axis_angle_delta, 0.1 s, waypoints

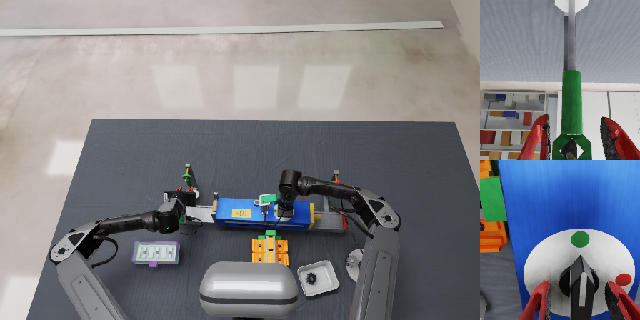R 456 -141 153, 0 0 -100, 100 -7 0, 35. L 522 219 199, 71 -4 -70, 7 100 1, 29. Camera 62 -3 1261, 48 2 -88, -1 -100 -2

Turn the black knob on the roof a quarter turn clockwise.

right position: 0.0 0.1 -0.1; rotation: 0.16 -0.93 0.33 0.3; gripper: 0.9
left position: 0.0 0.0 -0.1; rotation: -0.57 0.66 -0.49 0.4; gripper: 3.0
